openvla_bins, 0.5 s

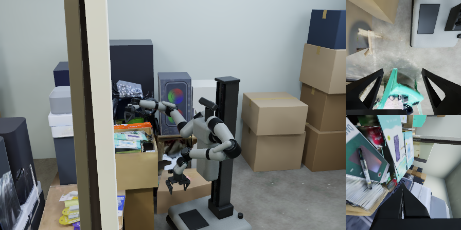R -314 44 2066, -16 69 -70, 8 -70 -71, 0. L 30 459 1838, 1 93 36, 91 -15 38, 90. Base. Camera 1088, 0 -94 -34

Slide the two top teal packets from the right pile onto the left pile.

131 141 119 122 115 123 147 128 128 128 128 128 128 253 128 128 128
